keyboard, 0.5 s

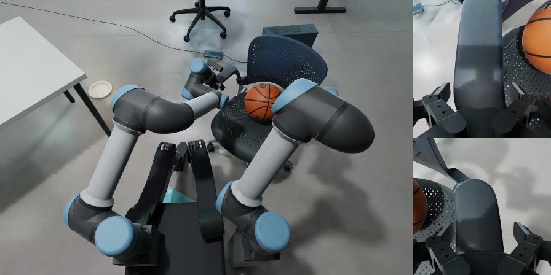R 548 977 705, 23 93 30, 80 0 -60, 85. L 57 1001 952, 33 85 40, 77 0 -64, 85. Camera 1622, 0 86 51, 100 0 0

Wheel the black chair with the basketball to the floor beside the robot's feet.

R> d16 f4 w13 q1 L> d9 f2 s6
